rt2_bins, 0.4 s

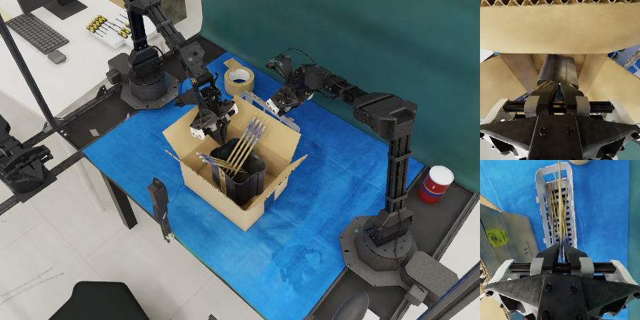R 158 0 128, -7 34 -94, 97 -19 -14, 4. L -65 50 143, -4 -33 -94, 100 2 -5, 0. Camera -617 -523 1074, 46 41 -79, 67 -74 0

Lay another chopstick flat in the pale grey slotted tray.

0 125 129 89 137 119 129 255 128 128 128 128 128 128 255
